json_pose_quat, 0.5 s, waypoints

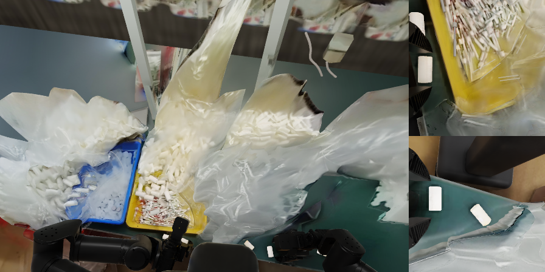R 206 -243 45, -3 40 -92, 100 9 1, 50. L 232 123 26, 39 -14 -91, -35 -94 0, 47. Camera 22 35 1252, 49 1 -87, 2 -100 0
{"right": {"position": [0.206, -0.243, 0.045], "rotation": [0.150, -0.659, -0.724, -0.141], "gripper": 0.050}, "left": {"position": [0.232, 0.123, 0.026], "rotation": [0.037, 0.962, -0.173, 0.207], "gripper": 0.047}}

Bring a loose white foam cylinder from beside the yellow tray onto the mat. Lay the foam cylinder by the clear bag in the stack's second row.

{"right": {"position": [0.204, -0.233, 0.021], "rotation": [0.149, -0.661, -0.721, -0.142]}, "left": {"position": [0.235, 0.122, 0.017], "rotation": [0.036, 0.963, -0.169, 0.207], "gripper": 0.031}}
